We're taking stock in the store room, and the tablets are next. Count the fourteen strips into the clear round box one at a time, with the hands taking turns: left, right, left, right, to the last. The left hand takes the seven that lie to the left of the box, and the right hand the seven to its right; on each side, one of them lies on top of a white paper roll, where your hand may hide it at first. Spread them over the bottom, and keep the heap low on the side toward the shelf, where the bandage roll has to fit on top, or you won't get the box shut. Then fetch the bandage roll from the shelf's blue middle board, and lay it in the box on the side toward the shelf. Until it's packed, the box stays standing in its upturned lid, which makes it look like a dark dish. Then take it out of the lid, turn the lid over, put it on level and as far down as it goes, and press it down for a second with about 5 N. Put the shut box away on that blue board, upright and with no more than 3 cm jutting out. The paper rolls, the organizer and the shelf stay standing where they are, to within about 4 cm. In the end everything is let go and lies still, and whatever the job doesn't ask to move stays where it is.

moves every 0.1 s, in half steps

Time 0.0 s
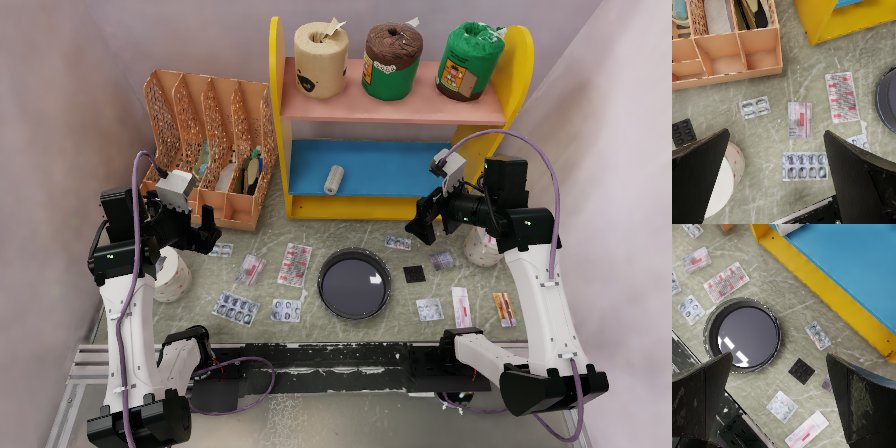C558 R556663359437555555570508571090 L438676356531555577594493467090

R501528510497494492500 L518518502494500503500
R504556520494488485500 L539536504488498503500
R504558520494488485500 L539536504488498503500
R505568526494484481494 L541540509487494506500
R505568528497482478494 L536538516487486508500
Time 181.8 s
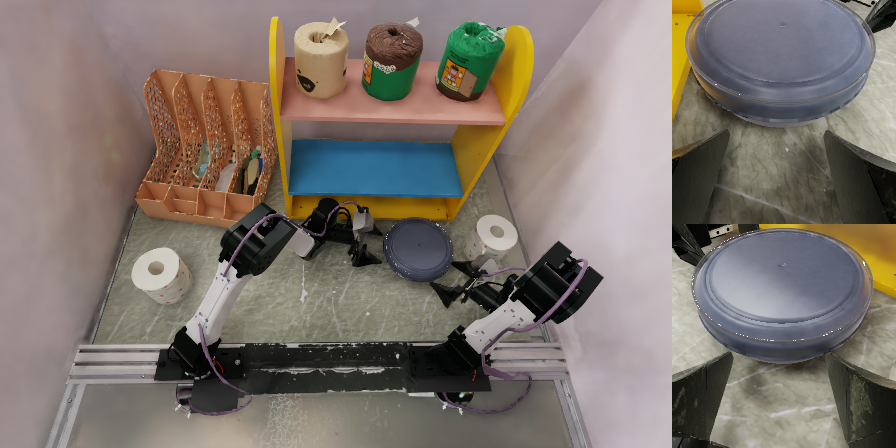C558 R587727354432512572573501569090 L548730374599513492492498400090

R502526502 L520510496
R497528508 L528510495
R489526511 L531506492
R483518514500496500500 L520498496500498500500
R484508520504494498500 L502498500498494500500
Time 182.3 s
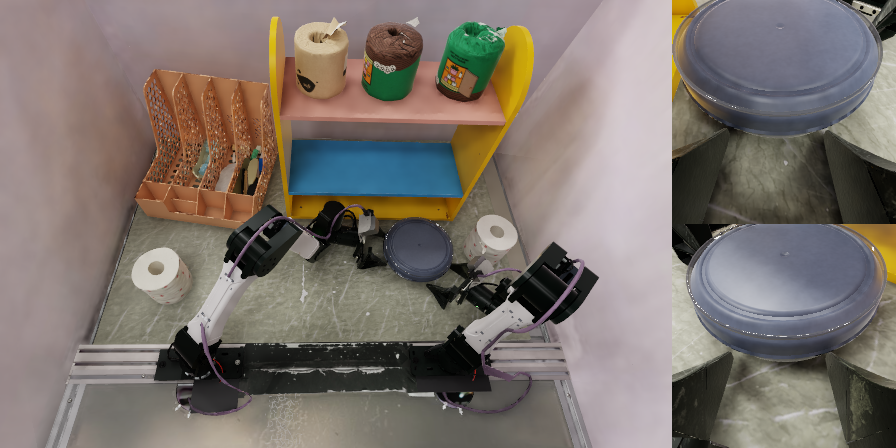C558 R586731355432513572573503569090 L552732373599513492492499400090

R491502525504494498500 L491498505498492500500
R486502522504494498500 L483498506498492500500
R484500518504494500500 L489502495498496500500
R482502516504494502500 L499502488498500500500
R479502512502494504500 L510500481498504500500
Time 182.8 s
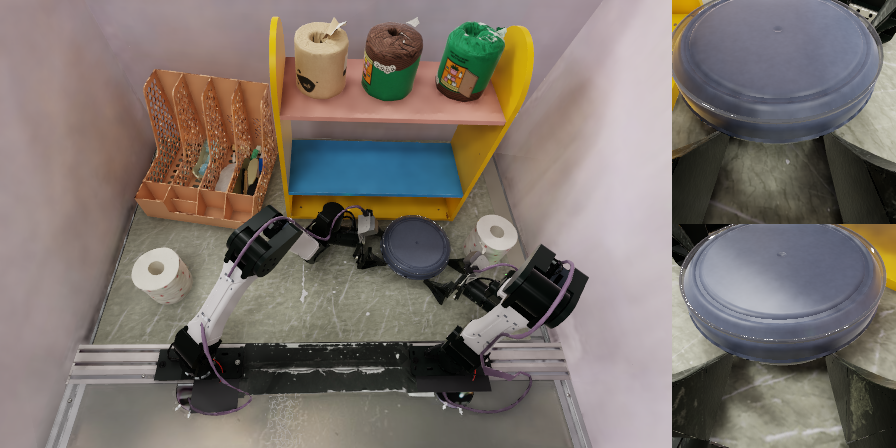C558 R584731358430513571571502570090 L551732373599513495495500400090

R475502509502492504500 L515500476498506500500
R474500505502492504500 L515500474498508500500
R476500501502492504500 L513500474496508500500
R475500495501492506500 L513500470496510498500
R475500495501492506500 L515500470498510498500
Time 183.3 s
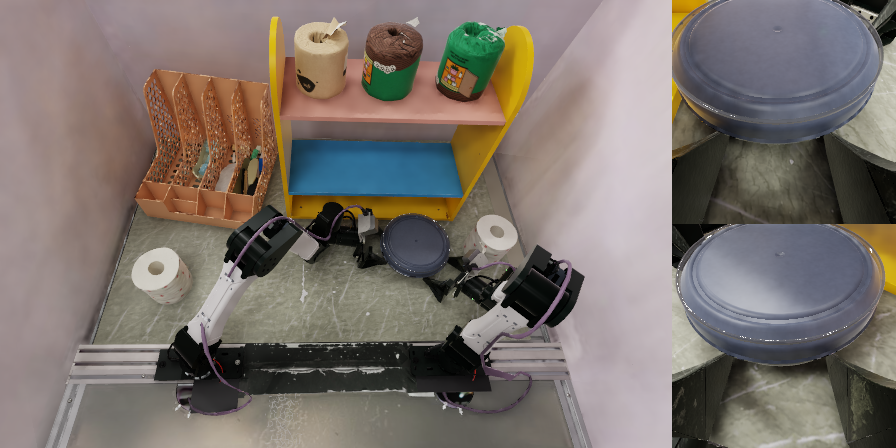C558 R584732360431513571572501569091 L551732374599513497497500400090

R473494493503490506500 L515488472500510498500
R473490493505490506500 L517478474502512496500
R475480493505490506500 L517470474502512496500
R475472493505490507500 L517462472502512496500
R473458489505490506500 L512448468502512496500
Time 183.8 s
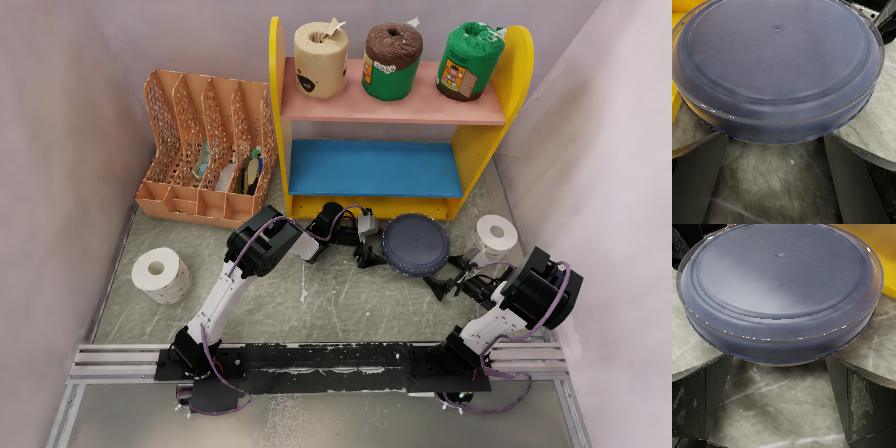C558 R584731360431513571572501569091 L551732375599513497497500400090

R470448483505490507500 L510434465502512496500
R465434478503490508500 L505410457502512496500
R463426472501490510500 L500388452504512496500
R463420472499490510500 L496368450505512491500
R465416476499492510500 L499354454509512489500
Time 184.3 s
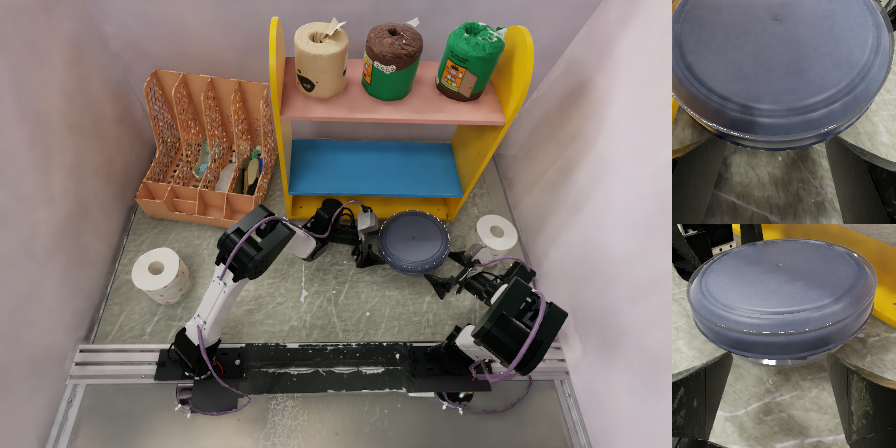C558 R582719357431513571571497570091 L549726372599516497497496400090

R463414478499492510500 L497352458511512489500
R459416477497492512500 L493358459509512489500
R456414481493490513500 L489360461509512489500
R454416483490490515500 L486358463509512489500
R454418487488490516500 L484356468511512489500
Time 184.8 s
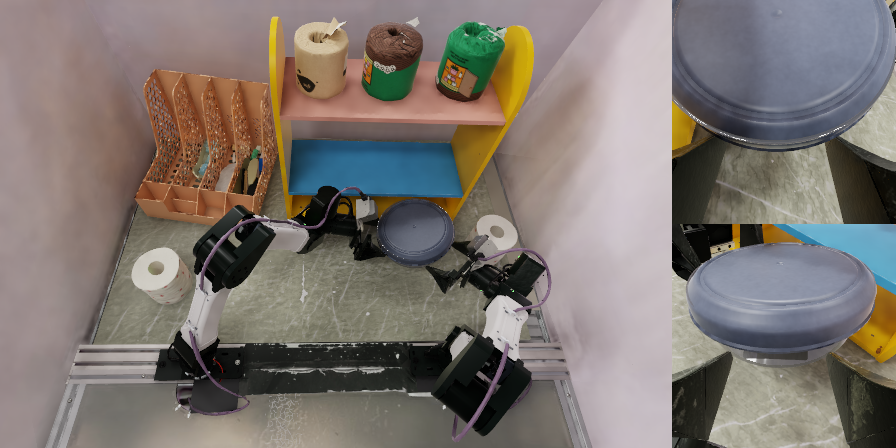C558 R578702356431512572571490570091 L546711370599517497498495400090

R454418487486492518500 L482350470511514489500
R454416487486490518500 L482348470513514486500
R454414487488490516500 L483344472515514486500
R458416503489488513500 L486344485516512484500
R459424515489488511500 L488344497518510484500
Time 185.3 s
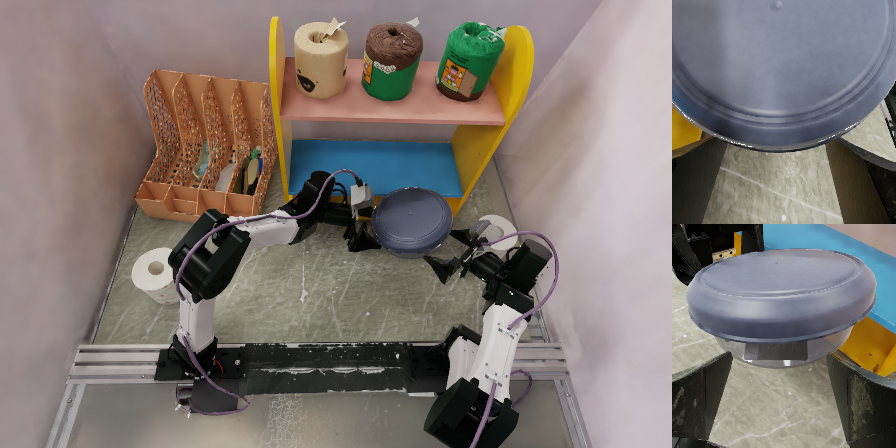C558 R573687356430512571571493570091 L541698370598519497499491400091

R466448540491482511500 L492362517520506482500
R472466558493478511500 L496382533522500481500
R476484571495474511500 L501398542524496481500
R479486577499474506500 L505408546524494481500
R479476579508472501500 L511418547522494483500
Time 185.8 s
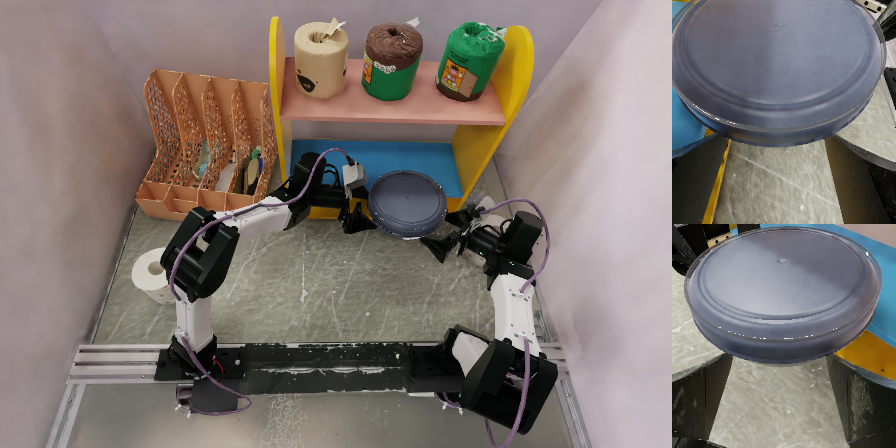C558 R571687368425515564565507575091 L537689380598517506507494400091

R477464579516472498500 L515430547518496486500
R477462581520470498500 L518446548517496488500
R473466582522468497500 L515460547513494488500
R473472578522470497500 L515474545511496491500
R472476572526472497500 L517482542509498491500
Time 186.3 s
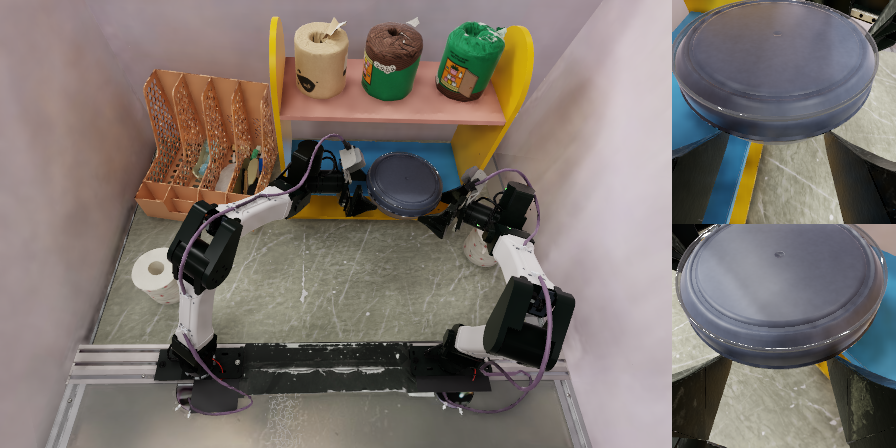C558 R571689384420516557559511580091 L537688393597516516517497401091

R473480563528472497500 L519486540509502491500
R473482562528474499500 L520488538511504491500
R472486556528474499500 L520490534511504491500
R469488550530474499500 L519490528511504491500
R470488534528476499500 L520490514511506491500
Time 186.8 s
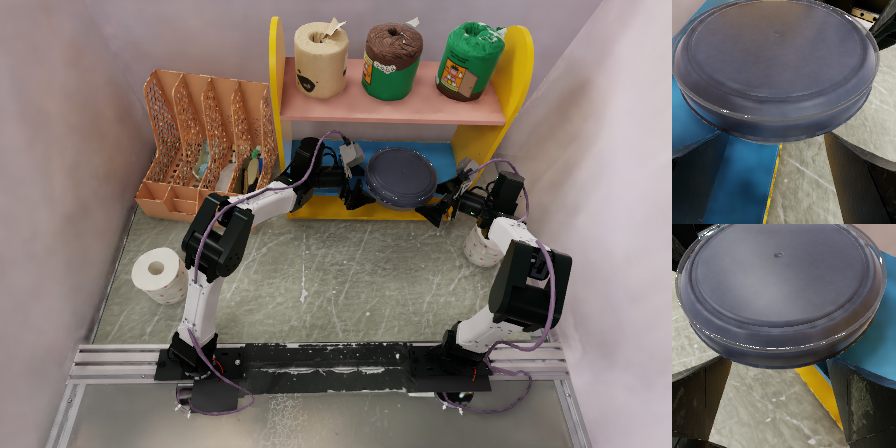C558 R572696395418516554556511582091 L537695402597517520521496402091

R468486522528476499500 L519488504513508490500
R469490510526478499500 L519486494513510488500
R470498505524480499500 L519488490513510488500
R468502500518480500500 L518492484509510491500
R467506494512482501500 L516502478504510496500
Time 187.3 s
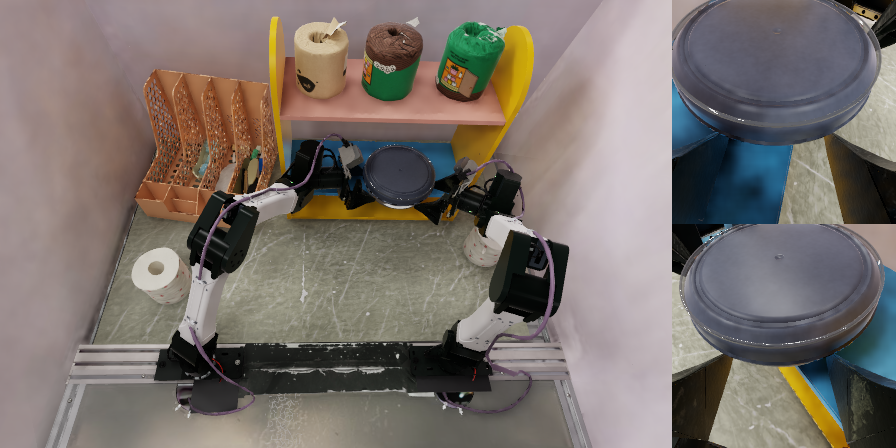C558 R572697398417514554555505583091 L537697405596515522522498403091

R475504489508484501500 L508500479502510496500
R479500488508486501500 L502500480502508498500
R483500488508486501500 L496498482502506498500
R489498489508488499500 L490498485
R493498489508490499500 L486496487500504498500
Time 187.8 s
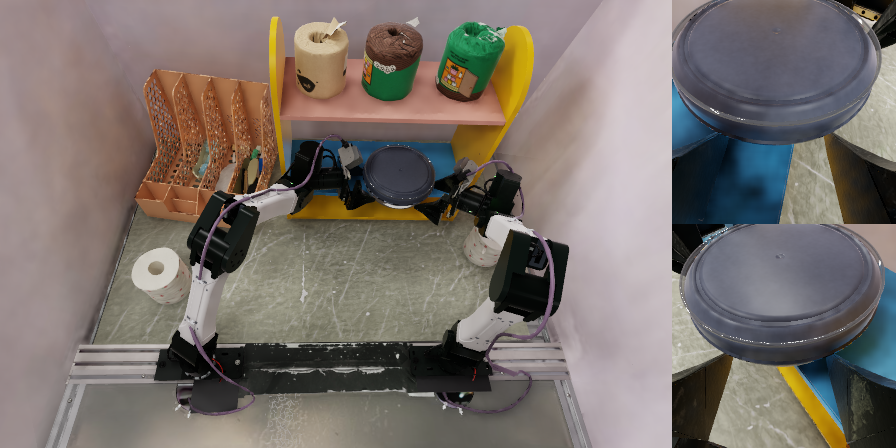C558 R572697398417514554555504584091 L537698405597514522522499403091

R497496488506492499500 L483496490
R501496492506494499500 L479494492500502500500
R501496494506494499500 L481492492
R502494498506496497500 L481492492
R502494500508498497500 L483492492
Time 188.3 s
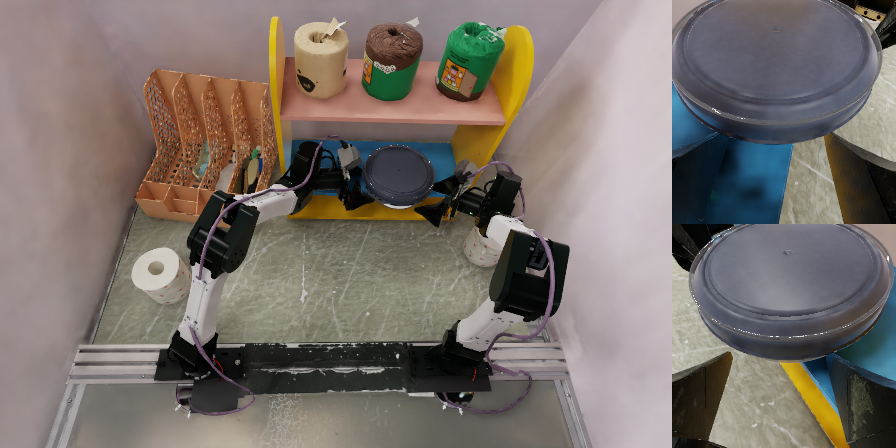C558 R572698396415513551552505585091 L536698405597514522522499402091

R502494504508498497500 L483492492
R502492504508498497500 L483492492
R502492504508498497500 L483492492
R502492504508500497500 L485492492
R503492506508500497500 L489492491
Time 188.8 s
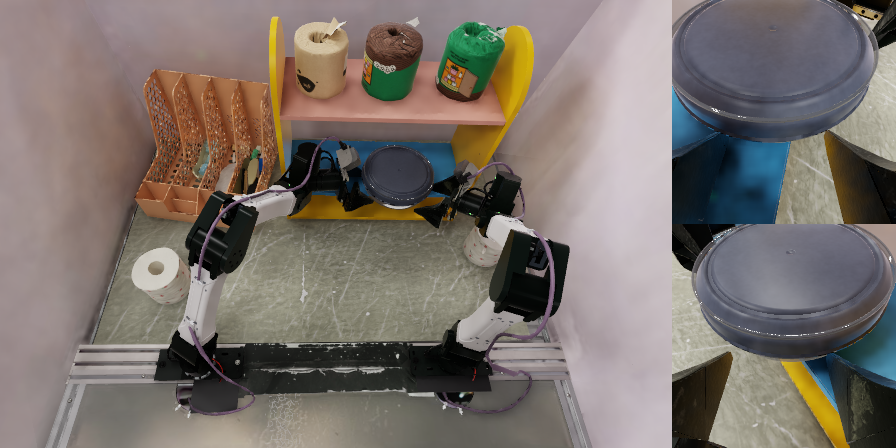C558 R571698396414512550551505586091 L536698403597514521521499402091

R505492507506502497500 L493492495
R505494507506502497500 L494492499
R505494507506502497500 L496494502
R505494507506502497500 L496494504
R505494507 L499494506
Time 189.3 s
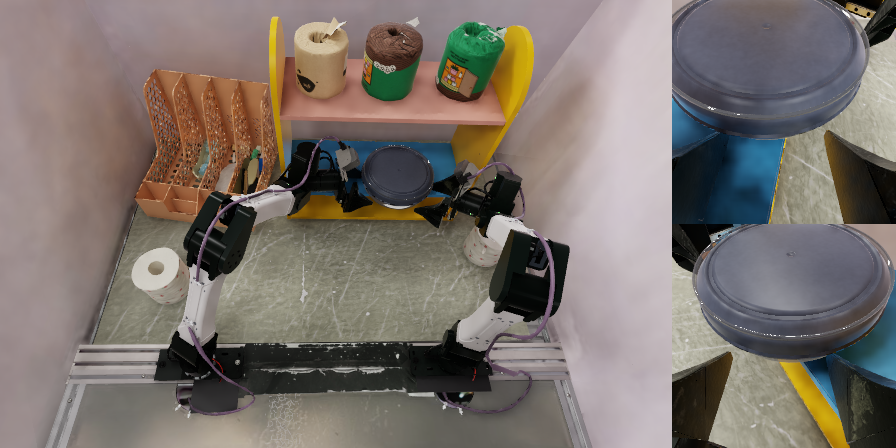C558 R571697396414512550550504586091 L535698402597514519520498402091

R505496506 L499494506
R502498504 L498494504
R502498504 L498494504
L498494504
L500496504
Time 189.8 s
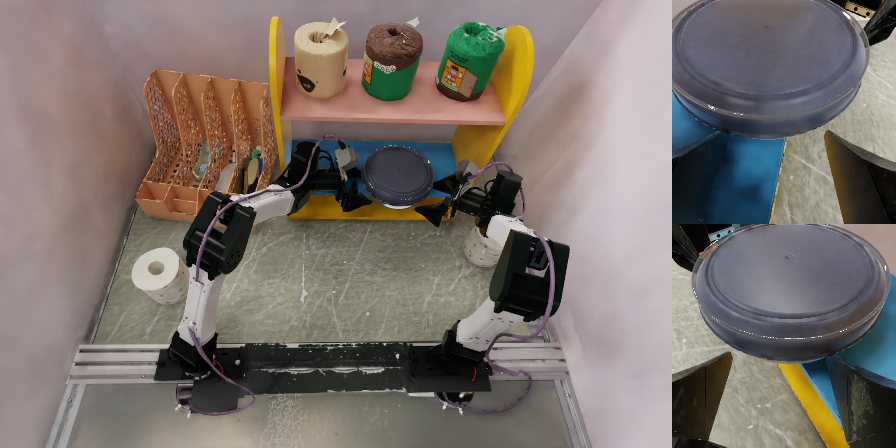C558 R572697396414512550550502586091 L535697402597514519520498402091

L500498504
hold
hold
hold
hold
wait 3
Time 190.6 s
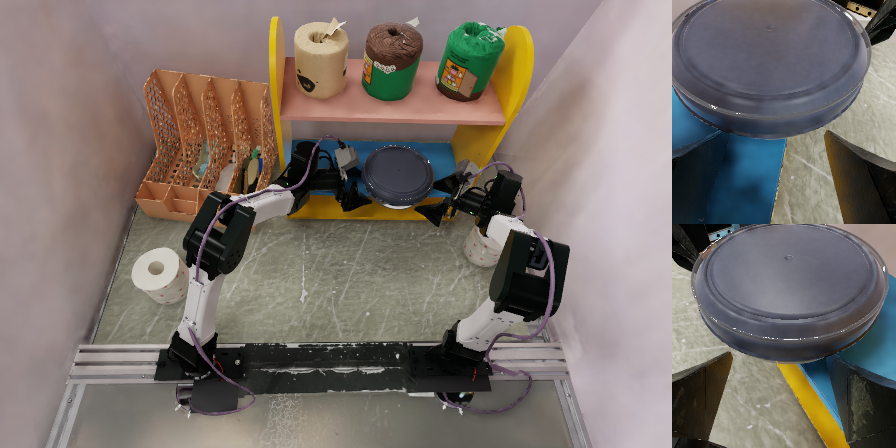C558 R572696396414512550551502586091 L535697403597514520521498402091

hold
R498504496498506500500 L504500496500494498500
R495506493498512500500 L503502492500488498500
R492504499500520500500 L504504500500482500500
R487506506498524500500 L505498509500476500500
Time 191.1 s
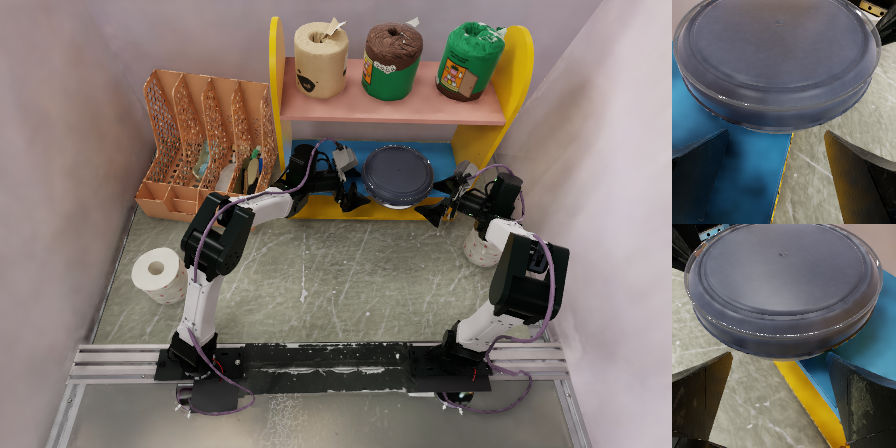C558 R572697397417513554555501584091 L533698404596514525526499403091

R484502518498526502500 L512498517500474498500
R485502526498528502500 L516500514498474498500
R489504527498528502500 L518500514498478498500
R491502527500524502500 L516498516498480498500
R491500527500522502500 L518496518498484498500
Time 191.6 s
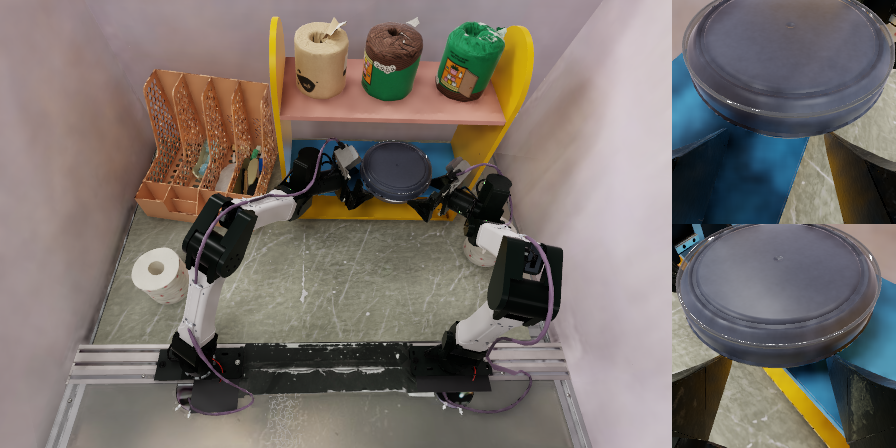C558 R569697401425513564565501576091 L534698408591515539540500408091

R493502527500520502500 L518496520500484498500
R493506527498520502500 L521494524500486498500
R491508527498520502500 L523496526500486498500
R491508529498518502500 L525500527498486498500
R492510531498518504500 L527510527496486498500
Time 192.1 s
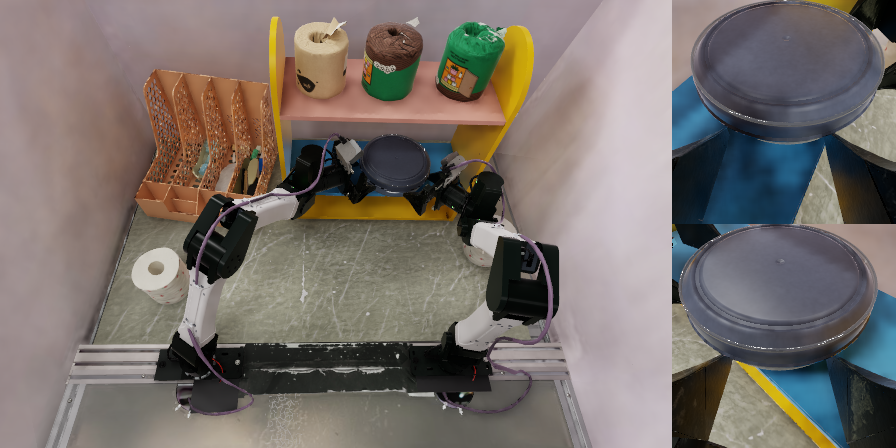C558 R568696406432513573573500568091 L534694412586513549549502413091

R495512525498514504500 L524522519494490501500
R496510517498508504500 L521530512492494501500
R504508500 L510534499492498501500
R513506486 L497534490492500501500
R530498464 L473524475492500503500
